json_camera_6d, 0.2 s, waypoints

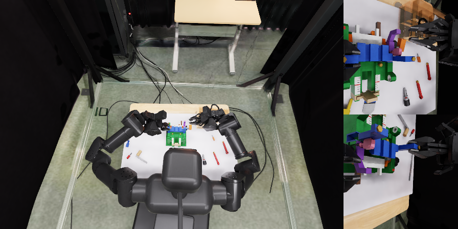R 133 46 1313, -87 19 45, 2 -90 43, 17. L -25 90 1270, 70 34 63, -2 89 -46, 12. Camera 1337, 1 -46 -89
{"right": {"position": [0.133, 0.046, 1.313], "rotation": [-0.484, -0.389, -0.784, 0.024, -0.902, 0.432], "gripper": 0.017}, "left": {"position": [-0.025, 0.090, 1.270], "rotation": [0.714, -0.306, -0.630, -0.024, 0.888, -0.458], "gripper": 0.012}}

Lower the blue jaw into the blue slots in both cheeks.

{"right": {"position": [0.133, 0.047, 1.313], "rotation": [-0.483, -0.388, -0.785, 0.024, -0.902, 0.431], "gripper": 0.016}, "left": {"position": [-0.025, 0.092, 1.272], "rotation": [0.713, -0.307, -0.630, -0.028, 0.886, -0.464], "gripper": 0.000}}
